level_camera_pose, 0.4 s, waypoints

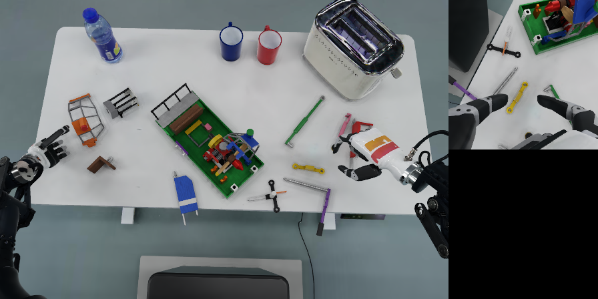R 270 799 219, -55 84 0, -34 -22 91, 31, tips -8 105 205, -9 159 208, -16 119 145, -37 123 145, -55 128 144. L -462 962 352, 62 18 77, -47 86 18, 22, tips -16 122 184, -11 173 184, 1 134 131, 21 141 129, 39 150 128. Camera 1023, 0 96 29, 100 0 0
R568700305445584500466478591031t500500500i500500500m500500500r500500500l500500500 L385741338562518577453586518022t500500500i500500500m500500500r500500500l500500500

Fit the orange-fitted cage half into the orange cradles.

R568700305445583499466478591037t500501500i500499500 L384740339561518577453586518023
